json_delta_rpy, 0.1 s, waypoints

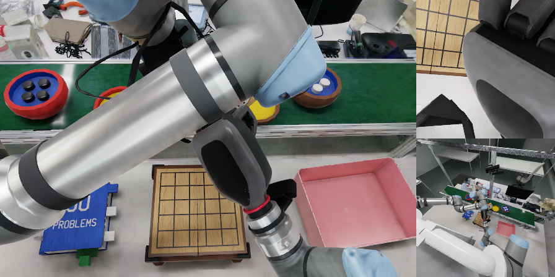R 540 -97 171, 91 8 -42, 29 59 75, 88, tips -30 80 209, -26 182 209, -24 122 123, -45 121 109, -64 116 91. L 589 -81 190, -14 -79 -60, 84 23 -50, 60, tips 38 92 202, 34 166 202, 26 121 120, 47 120 105, 66 113 87. Camera 194 -24 623, 52 -8 -85, -7 -100 5

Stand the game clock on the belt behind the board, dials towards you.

{"right": {"position": {"x": -7.0, "y": 1.5, "z": 1.6}, "rotation": {"roll": 0.0, "pitch": -0.1, "yaw": 0.1}, "grip": 1.00, "thumb": {"thumb_x": -0.2, "thumb_y": 0.7, "thumb_z": -0.1}, "index": {"index_x": 0.0, "index_y": -0.1, "index_z": 0.0}}, "left": {"position": {"x": -0.3, "y": -0.3, "z": 0.1}, "rotation": {"roll": 0.1, "pitch": 0.0, "yaw": 0.1}, "grip": 0.11, "thumb": {"thumb_x": -0.1, "thumb_y": -0.3, "thumb_z": 0.1}, "index": {"index_x": -0.1, "index_y": 0.7, "index_z": 0.1}, "ring": {"ring_x": 0.0, "ring_y": 0.0, "ring_z": 0.1}}}
